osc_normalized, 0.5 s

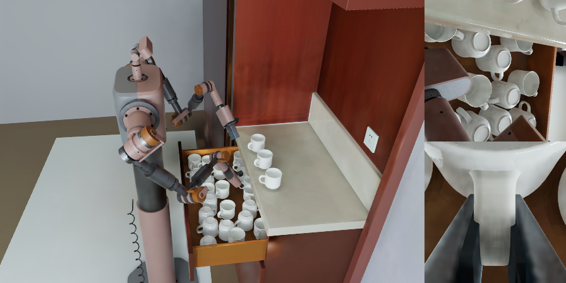R 496 2 56, 56 12 -82, 20 -98 -1, 9. L 453 19 375, 35 -58 -74, 6 -78 63, 78. Camera 111 -1554 1440, 12 82 -56, 99 -14 0

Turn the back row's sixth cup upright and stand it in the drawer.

[-0.003, 0.015, 0.012, 0.009, -0.013, 0.001, 0.35, 0.000, 0.000, 0.000, 0.000, 0.000, 0.000, -1.00]
